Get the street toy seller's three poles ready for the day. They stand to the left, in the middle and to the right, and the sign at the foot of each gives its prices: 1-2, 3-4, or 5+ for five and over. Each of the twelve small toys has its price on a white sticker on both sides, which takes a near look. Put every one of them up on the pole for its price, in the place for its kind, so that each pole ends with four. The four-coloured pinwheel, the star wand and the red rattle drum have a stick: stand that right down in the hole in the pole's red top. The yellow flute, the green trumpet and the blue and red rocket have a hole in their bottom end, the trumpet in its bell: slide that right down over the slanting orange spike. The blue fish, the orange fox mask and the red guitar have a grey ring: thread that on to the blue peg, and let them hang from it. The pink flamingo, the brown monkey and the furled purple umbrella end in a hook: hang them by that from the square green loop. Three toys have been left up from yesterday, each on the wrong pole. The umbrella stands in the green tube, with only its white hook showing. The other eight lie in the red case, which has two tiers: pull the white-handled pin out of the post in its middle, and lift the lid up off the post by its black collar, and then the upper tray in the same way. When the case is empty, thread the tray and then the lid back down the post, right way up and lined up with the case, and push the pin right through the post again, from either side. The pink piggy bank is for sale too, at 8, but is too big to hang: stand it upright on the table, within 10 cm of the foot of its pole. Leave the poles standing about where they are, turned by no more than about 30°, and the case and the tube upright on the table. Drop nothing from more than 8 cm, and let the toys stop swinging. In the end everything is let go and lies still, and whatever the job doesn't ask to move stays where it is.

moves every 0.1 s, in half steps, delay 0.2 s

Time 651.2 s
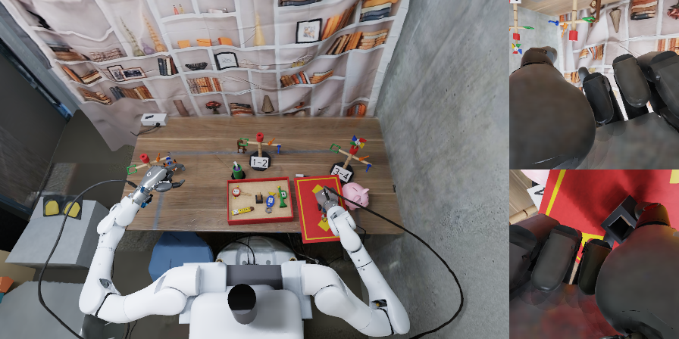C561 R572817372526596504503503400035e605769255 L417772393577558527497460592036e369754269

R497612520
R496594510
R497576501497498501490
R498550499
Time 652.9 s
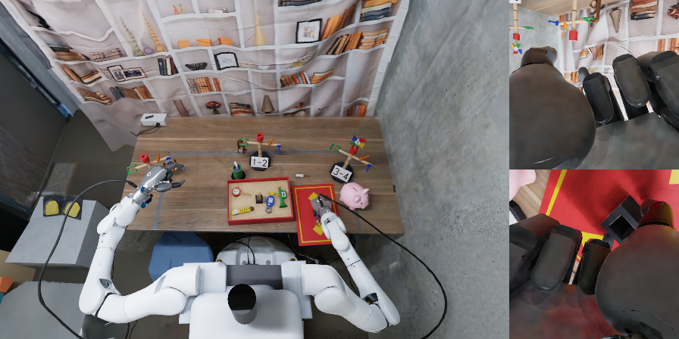C561 R573848376526597502503502400046e601775258 L417772393577558527497460592036e369754269

R497484498
R492468498
R490438505502502504500
R492420509504504505500
R518394528513512517500
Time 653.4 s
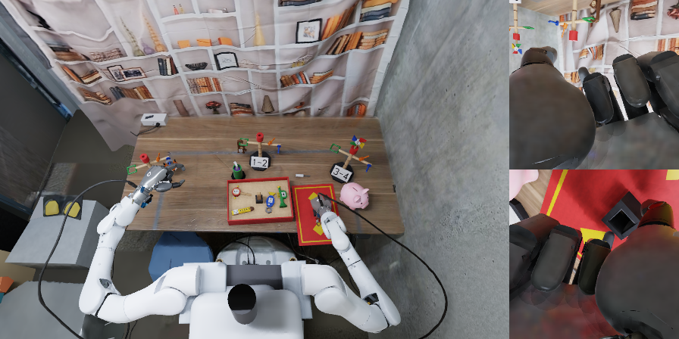C561 R572844375525597502502501400046e601775258 L417772393577558527497460592036e369754269

R539380543517518529500
R565374554521524531500
R568372558521524534500
R567376560521522534500
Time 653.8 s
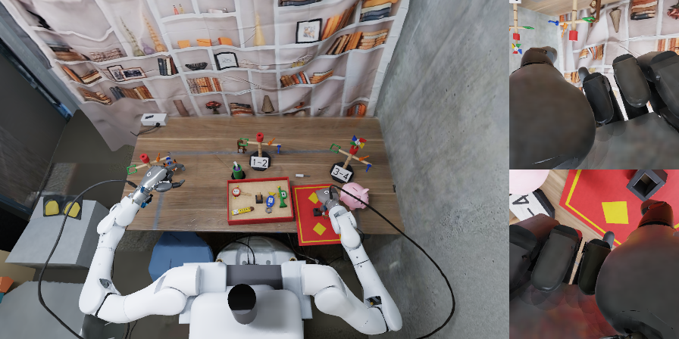C561 R574825381509599507493507401046e602774256 L417772393577558527497460592036e369754269

R572378563521522534500
R571384565520522536500
R570386566519522538500
R570390569517522537495
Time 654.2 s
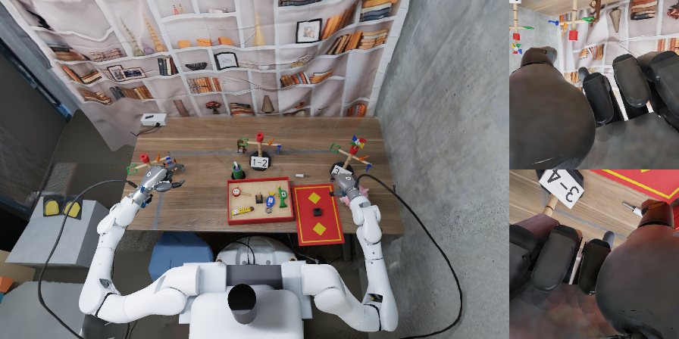C561 R584801392485597520476516404046e600777260 L417772393577558527497460592036e369754269

R571394572517522537495
R573400576516520538494
R574404578515518540500
R580416587511516540494
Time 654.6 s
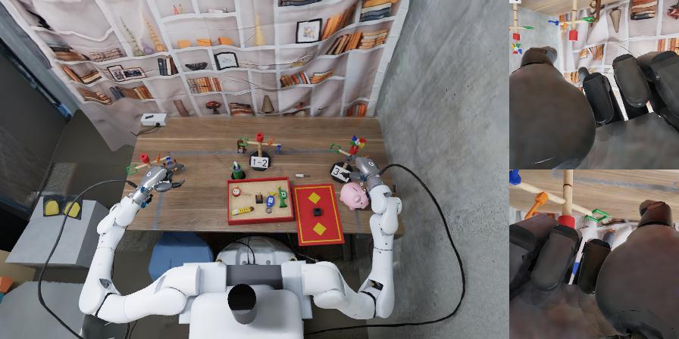C561 R597780406463586535458518411043e601779272 L417772393577558527497460592036e369754269

R580428592506514539495e523466596
R573464583497510531500e527454590
R569496571488504523500
R544524543485500512500
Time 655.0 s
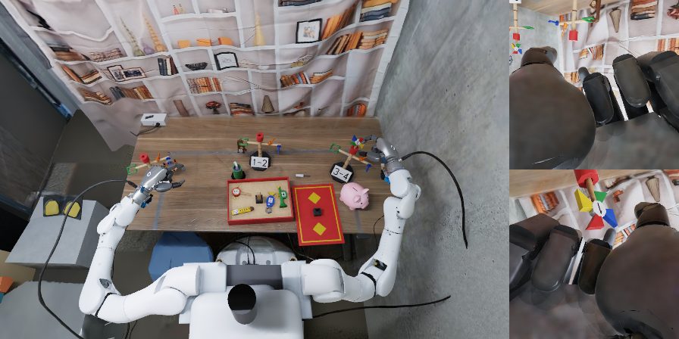C561 R611763422446571545445511417034e604775289 L417772393577558527497460592036e369754269

R526530523486498503500
R507524507490496501500
R502508504
hold
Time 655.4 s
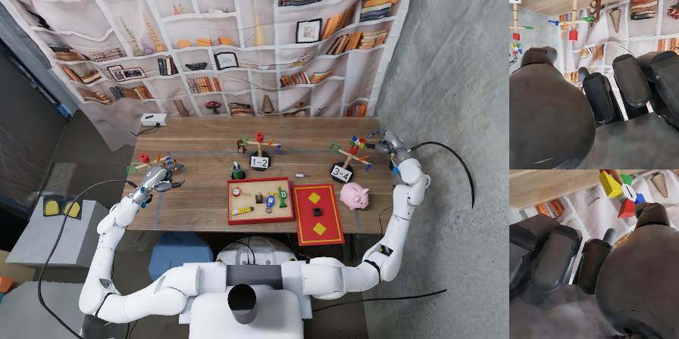C561 R620766430441571539444500417034e607768299 L417772393577558527497460592036e369754269

hold
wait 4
R489518507
R477530514
R477532514
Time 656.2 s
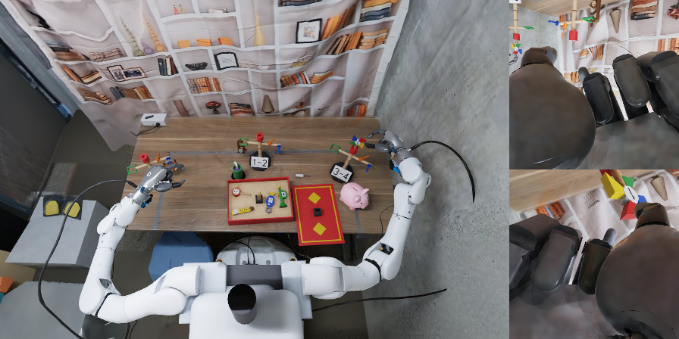C561 R620767431441571538445499417034e608768300 L417772393577558527497460592036e369754269

R479526511
R485522509
R483520508
R486518508
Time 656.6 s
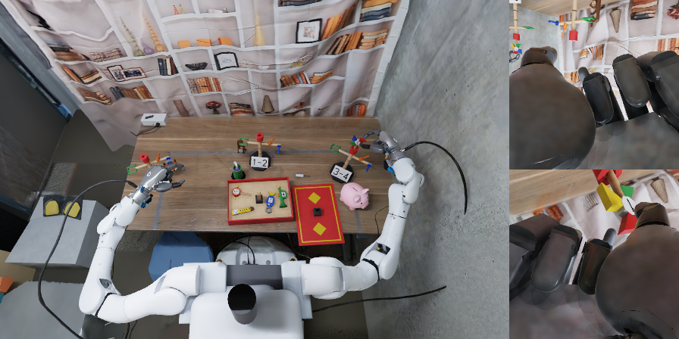C561 R616772433440571538445498417034e606770300 L417772393577558527497460592036e369754269

R491510504
R492510505
R492510505
R490514505
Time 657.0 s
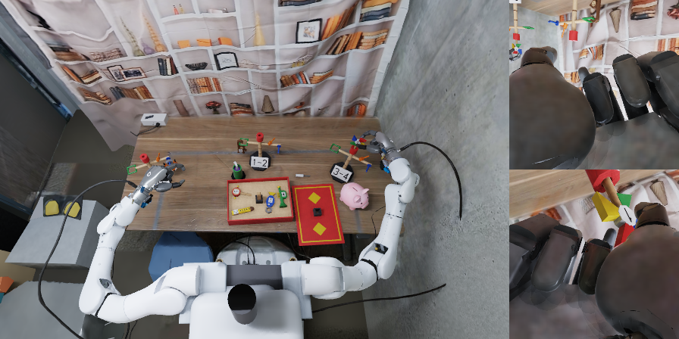C561 R614774434440571538445498416034e605771300 L417772393577558527497460592036e369754269

R492508505
R495504504500500500483
R497498505500500500483
R500498504500500500479
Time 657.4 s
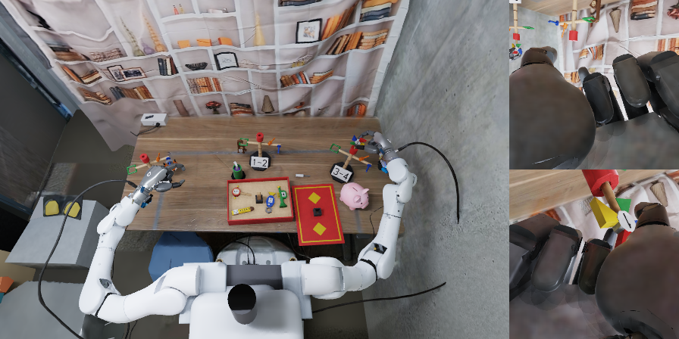C561 R612776435440571538445498416029e605772301 L417772393577558527497460592036e369754269

R501500503500500500486
R500500500500500500493
R500500500500500500493
R500500500500500500493
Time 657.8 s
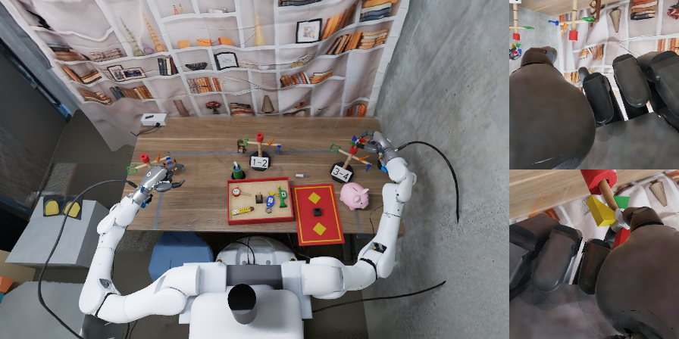C561 R612776436440571538445498416011e605771301 L417772393577558527497460592036e369754269

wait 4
R500494500
R500486500
R500468500
R500452500
R502448501
R502452501
R500466500
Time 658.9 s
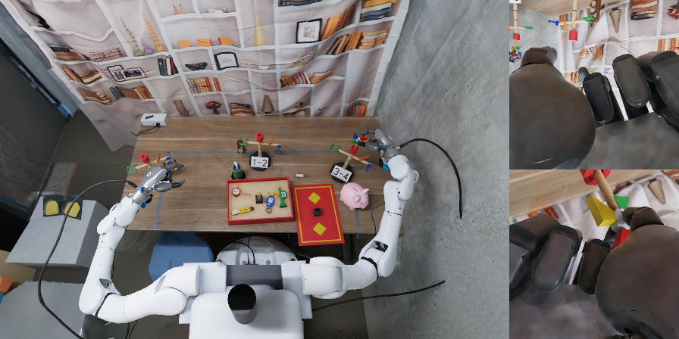C561 R612770435440571537445497416011e606770302 L417772393577558527497460592036e369754269

R499476502
R500488500
R500492500
hold
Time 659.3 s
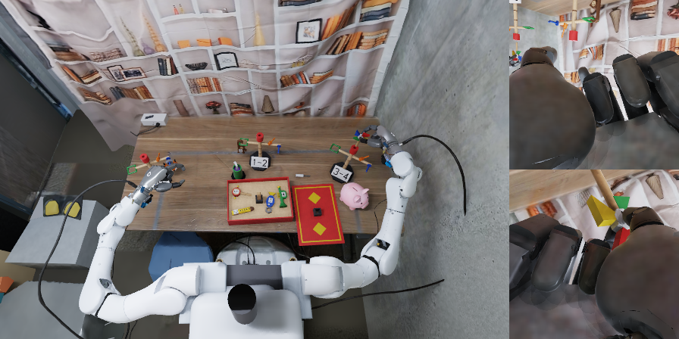C561 R612765436440571538445498416011e607768304 L417772393577558527497460592036e369754269

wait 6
R471492505500496500493
R443484509500490500493
R398476517500482500493
R374474521500480500493
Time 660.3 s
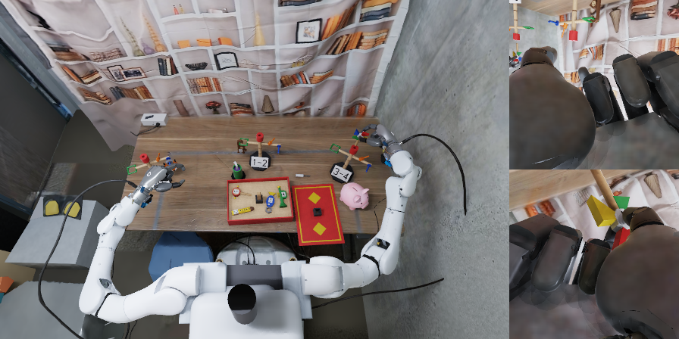C561 R609763436439571537446498416011e606767305 L417772393577558527497460592036e369754269

R359476523500476500493
R358480525498476499493
R358486525498476499493
R356490524500476500493
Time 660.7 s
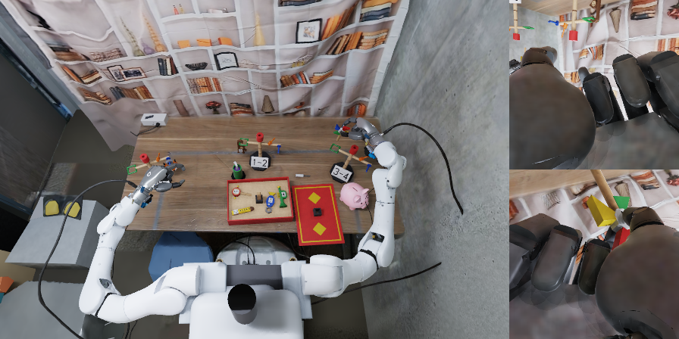C561 R586758440435570528458498409011e604767311 L417772393577558527497460592036e369754269

R359498523500476500493e478488550
R359502523498476499493e476486554
R360508524498476499493
R359512523497476501493
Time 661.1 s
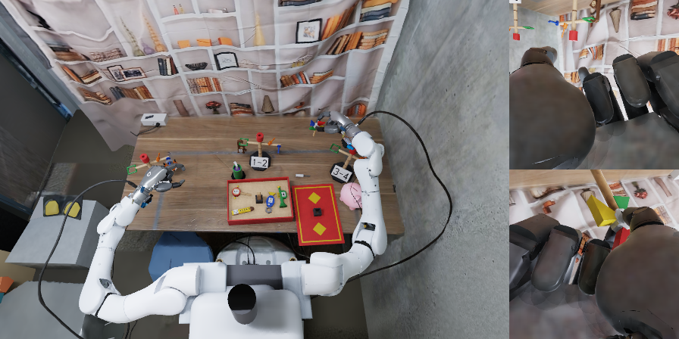C561 R559755445431570517473497404011e600765321 L417772393577558527497460592036e369754269

R360520524498476499493
R363520524498476499493
R363528524498476499493
R365532525498478499493
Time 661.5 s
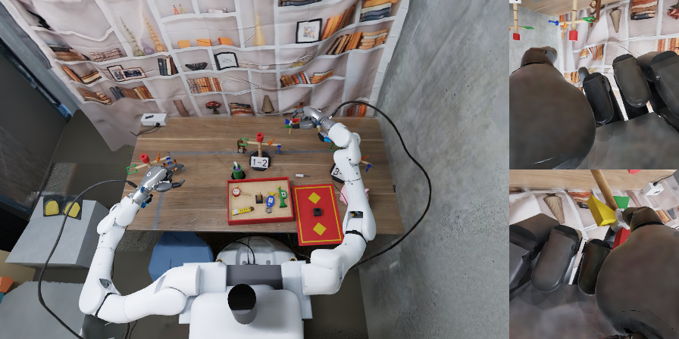C561 R531757449429570505490497401011e591764332 L417772393577558527497460592036e369754269

R381534521498480499493
R400532518498484499493
R435526514498490499493
R457520509498492499493
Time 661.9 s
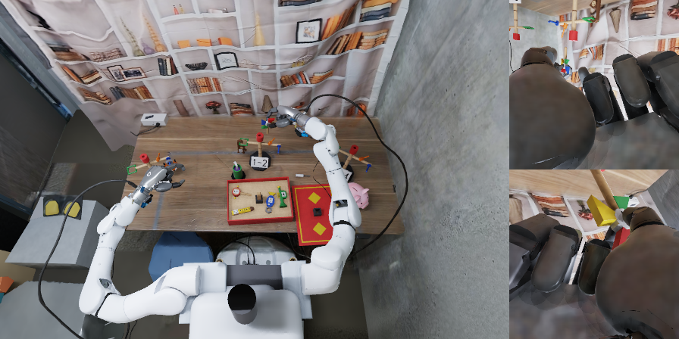C561 R507762453429570494505496400011e580763342 L417772393577558527497460592036e369754269

R482512506
R493504503
hold
hold
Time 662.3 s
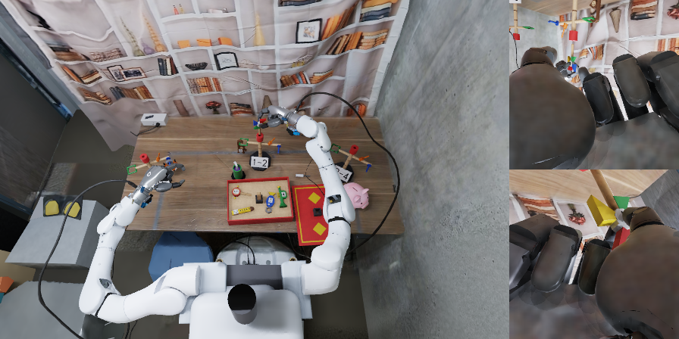C561 R499765454429570490509495401011e575761345 L417772393577558527497460592036e369754269

R499504502
R499504502
hold
hold
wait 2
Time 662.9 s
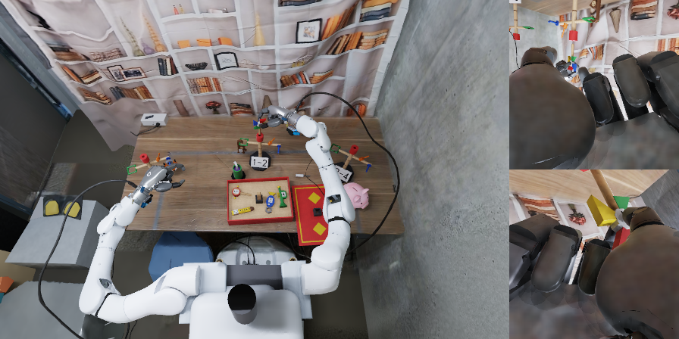C561 R499765455429570490509495401011e575761345 L417772393577558527497460592036e369754269

R500510500
R500518500
R500526500
R498526499
R498524499
R501524498
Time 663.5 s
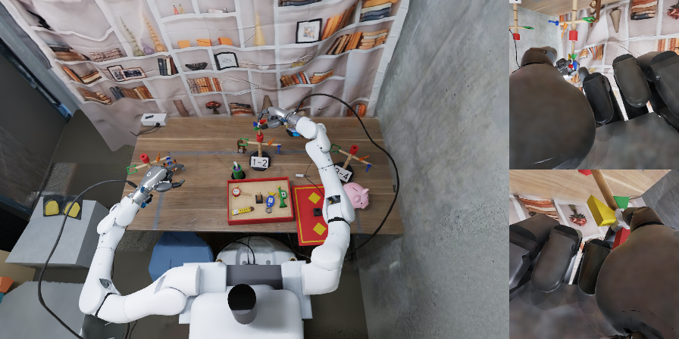C561 R499768455430570491509496400011e575762345 L417772393577558527497460592036e369754269

R501518498
R501518498
R500516500
R500518500
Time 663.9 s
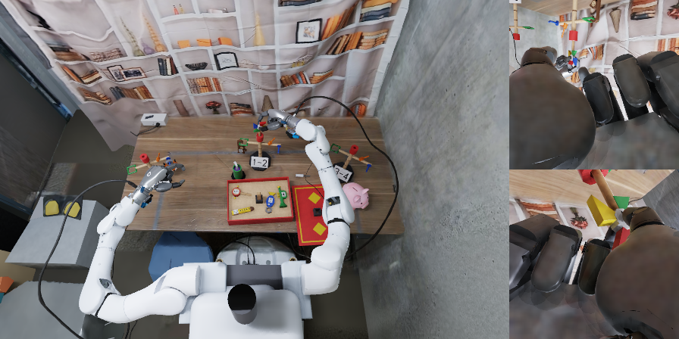C561 R499771455430570491509496401011e575763344 L417772393577558527497460592036e369754269

R501520498
R499518497
R500512500
R500506500
